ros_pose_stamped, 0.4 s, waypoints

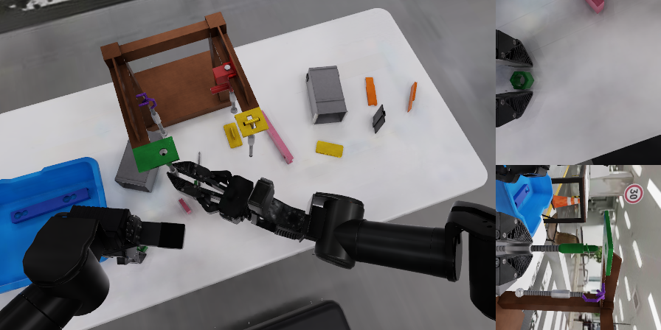R 490 78 156, 69 73 0, 73 -69 0, 13. L 405 209 16, 0 1 -100, -92 38 0, 30. Camera 227 17 817, 33 -11 -94, -32 -95 0
right_pose: {position: {x: 0.4899, y: 0.0776, z: 0.1565}, orientation: {x: -0.649, y: -0.281, z: -0.650, w: 0.279}}
right_gripper: {position: 0.0131}
left_pose: {position: {x: 0.4055, y: 0.2093, z: 0.0156}, orientation: {x: -0.556, y: 0.831, z: 0.001, w: 0.004}}
left_gripper: {position: 0.0299}

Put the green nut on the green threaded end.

right_pose: {position: {x: 0.4900, y: 0.0774, z: 0.1564}, orientation: {x: -0.649, y: -0.282, z: -0.649, w: 0.279}}
right_gripper: {position: 0.0000}
left_pose: {position: {x: 0.4046, y: 0.2088, z: 0.0199}, orientation: {x: -0.554, y: 0.833, z: 0.001, w: 0.004}}
left_gripper: {position: 0.0000}
